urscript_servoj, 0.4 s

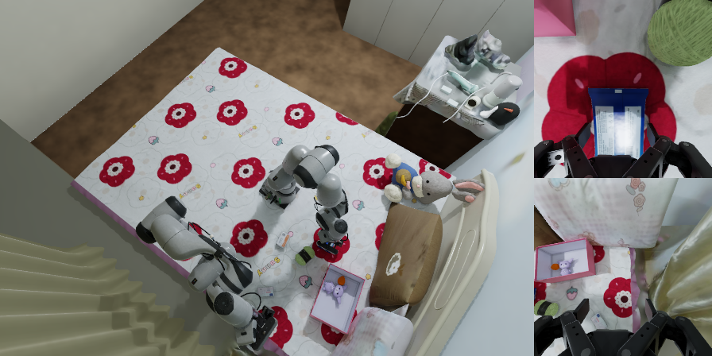R joints -6 -63 -5 -158 1 123 -9, 352 -359 432, 48 0 -88, -1 -100 -1, 90. L joints -13 12 1 -157 5 170 66, 384 218 18, 2 0 -100, -99 -12 -2, 89. Camera 296 -279 1729, -24 32 -91, 80 60 0
servoj([-0.1089, -1.0935, -0.0886, -2.7605, 0.0129, 2.1514, -0.1649]) # right
rq_move(0) # right
servoj([-0.2273, 0.2047, 0.0144, -2.7389, 0.0814, 2.9599, 1.1492]) # left
rq_move(1) # left

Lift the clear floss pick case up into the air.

servoj([-0.1130, -1.1172, -0.0292, -2.7910, 0.0296, 2.1363, -0.0754]) # right
servoj([-0.2192, 0.1299, 0.0080, -2.7532, 0.0670, 2.8958, 1.1549]) # left
rq_move(0) # left
